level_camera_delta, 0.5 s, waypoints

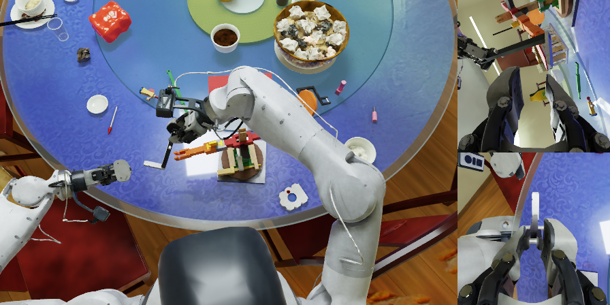R -153 862 374, -75 64 -17, 3 29 96, 17. L -286 947 311, 93 22 29, -27 95 17, 26. Camera 1139, -1 93 36, 100 1 0

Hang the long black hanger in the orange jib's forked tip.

R468532490530474471483 L500500500500500500501
